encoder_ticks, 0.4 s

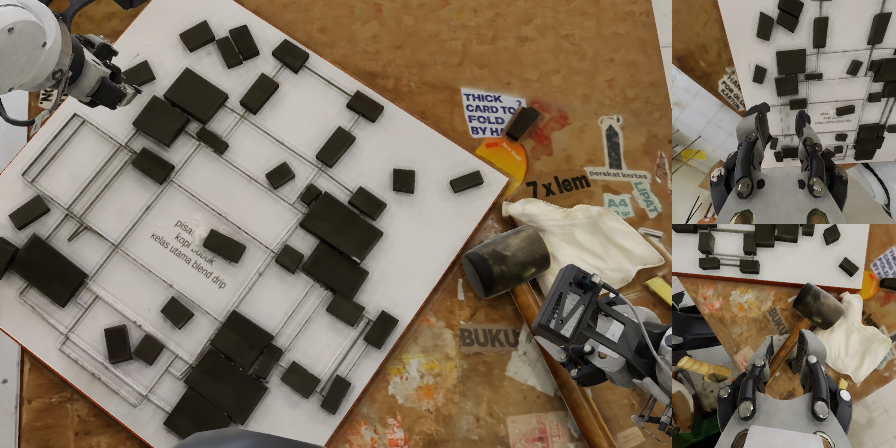R joints 36 -45 -66 -101 -17 -28 -4, 401 -157 106, 10 66 -75, 99 -15 0, 31. L joints -12 -20 16 -95 -3 4 -56, 475 368 161, 32 -11 -94, -34 -94 0, 34. Camera 184 4 981, 27 10 -96, 35 -94 0
2458,1536,1302,899,1850,1731,2006,31,1915,1816,2229,968,2019,2090,1406,34

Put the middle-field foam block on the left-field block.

2442,1482,1364,825,1940,1836,2115,31,1915,1816,2229,968,2019,2090,1406,34
